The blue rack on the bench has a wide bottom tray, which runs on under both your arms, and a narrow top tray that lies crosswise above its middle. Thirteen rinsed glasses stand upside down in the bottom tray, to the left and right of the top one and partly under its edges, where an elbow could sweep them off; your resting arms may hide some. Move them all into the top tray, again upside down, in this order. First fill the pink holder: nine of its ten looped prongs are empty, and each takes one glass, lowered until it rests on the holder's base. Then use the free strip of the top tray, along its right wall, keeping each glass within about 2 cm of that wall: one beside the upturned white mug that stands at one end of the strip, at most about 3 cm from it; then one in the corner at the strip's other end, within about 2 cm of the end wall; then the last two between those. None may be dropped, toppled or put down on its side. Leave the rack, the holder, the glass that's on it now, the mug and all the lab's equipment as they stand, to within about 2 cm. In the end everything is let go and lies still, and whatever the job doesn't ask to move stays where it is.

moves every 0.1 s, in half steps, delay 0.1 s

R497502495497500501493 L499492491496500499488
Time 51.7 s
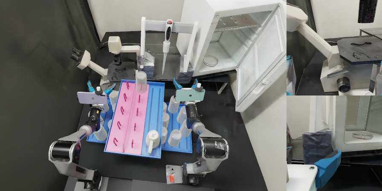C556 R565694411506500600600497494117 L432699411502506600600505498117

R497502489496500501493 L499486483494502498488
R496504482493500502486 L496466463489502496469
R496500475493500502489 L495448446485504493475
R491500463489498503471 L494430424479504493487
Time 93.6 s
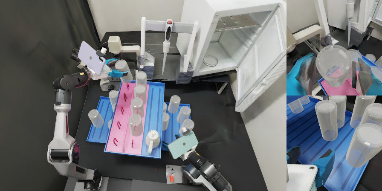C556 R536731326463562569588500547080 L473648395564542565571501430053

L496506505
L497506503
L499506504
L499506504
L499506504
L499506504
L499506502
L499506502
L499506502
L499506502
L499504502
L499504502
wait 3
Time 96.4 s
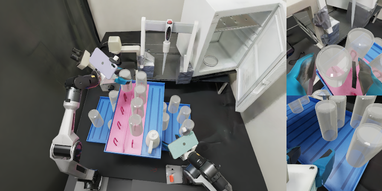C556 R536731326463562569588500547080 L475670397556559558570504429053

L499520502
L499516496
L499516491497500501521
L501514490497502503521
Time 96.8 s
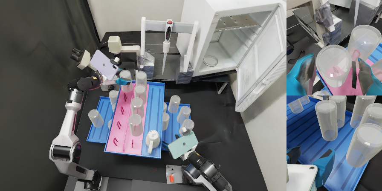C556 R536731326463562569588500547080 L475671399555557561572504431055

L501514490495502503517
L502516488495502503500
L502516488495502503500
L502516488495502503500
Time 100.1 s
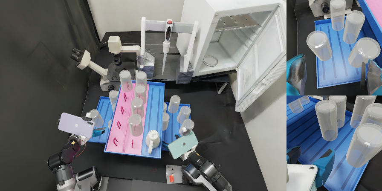C556 R536732326463562569588500547080 L431704339513569571597506476085

hold
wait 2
R499490504501500498500 L499516491499500502500
R500482506499500496500 L498528480502500507500
R499460515502498488508 L505556466508504513500
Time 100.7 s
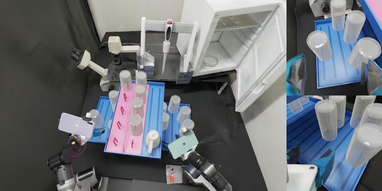C556 R537732326464563569588499547080 L430706338513570571597506476085

R499438523503498484508 L510574457513506517500
R500428532505494478505 L531580464523512512500
R501428534505488472500 L549576478530518506500
R507438536504484468500 L568554504535520490500
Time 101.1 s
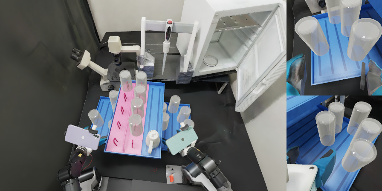C556 R536721330468564570587490549088 L435719332513562577595515472085

R515448537504480463500 L580532525535522476500
R522460537501484465500 L578508539530518468500
R519472532499486477500 L549492531518510477500
R516472533495486484500 L540482532514508477500
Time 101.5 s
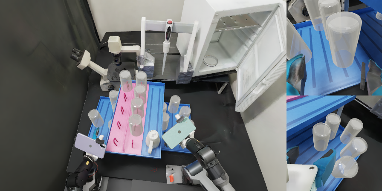C556 R540713337476568570580473554088 L447726335529548583593508463085

R518466546491490495500 L539486534508508482500
R522458560489494503500 L542494539505512485500
R527458578491500516500 L534498537503510492500
R534462589492504525500 L525496534503506497500
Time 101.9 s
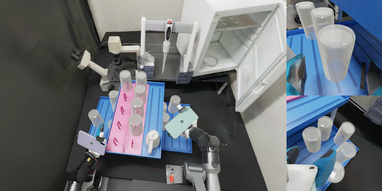C556 R545707347476571566580476555088 L453725341538542582591500458085

R535474604498496531500 L516496527504504499500
R531480616506486534500 L511498518
R522494613515480532500 L505502510501502503460
R512500603519478532500 L505502504501502503460
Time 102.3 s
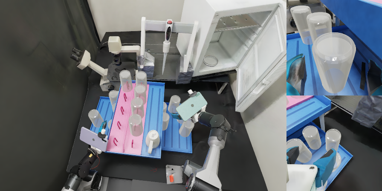C556 R552706365463566565582492556088 L455724344539541582590500457071

R502504577517480525500 L504502501499502502460
R496500558513484517500 L503502499499502502460
R488494530509488511500 L503502499499502502460
R487492513504492508500 L503502499499502502460
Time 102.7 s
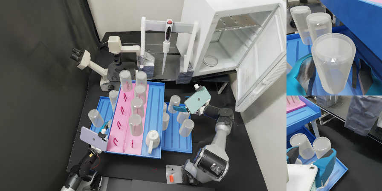C556 R554709376452558566579496561088 L455724345540540582590500457054

R487488502503494505500 L496474507506498502490
R487490500503494503500 L489444515511496499490
R490490499503494503500 L476440515511490497490
R490490499501496504500 L463436515515484494490
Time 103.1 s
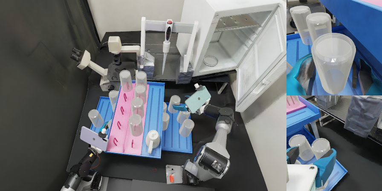C556 R554709376451557566579495562088 L455723345539542582590500457054

R490492499 L437432511516474495490
R494494500 L418428506518466497490
R496498501 L406418498514460496490
L406412492510458495490
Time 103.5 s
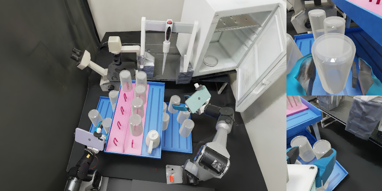C556 R553707376450556566578496563088 L444718345525539589596501472054

L425392492505464491490
L444378492503470491490
L473352506503484491490
L496338520503496492490
